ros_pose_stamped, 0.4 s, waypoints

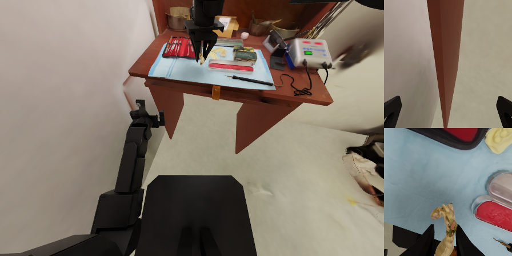R 619 -4 52, -1 2 -100, 28 -96 -2, 23. L 559 222 -171, 94 -2 -34, -3 -100 -1, 100. Base. Camera 217 27 254, 50 -1 -87, 0 -100 1
right_pose: {position: {x: 0.6190, y: -0.0038, z: 0.0520}, orientation: {x: -0.990, y: -0.140, z: 0.004, w: 0.009}}
right_gripper: {position: 0.0227}
left_pose: {position: {x: 0.5587, y: 0.2223, z: -0.1711}, orientation: {x: 0.818, y: -0.016, z: 0.575, w: 0.003}}
left_gripper: {position: 0.0995}
base: {forward: 0.0000, left: 0.0000, turn_left: 0.000}

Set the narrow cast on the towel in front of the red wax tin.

right_pose: {position: {x: 0.5917, y: -0.0236, z: 0.0518}, orientation: {x: -0.962, y: -0.273, z: 0.005, w: 0.010}}
right_gripper: {position: 0.0010}
left_gripper: {position: 0.0994}
base: {forward: 0.0000, left: 0.0001, turn_left: -0.001}
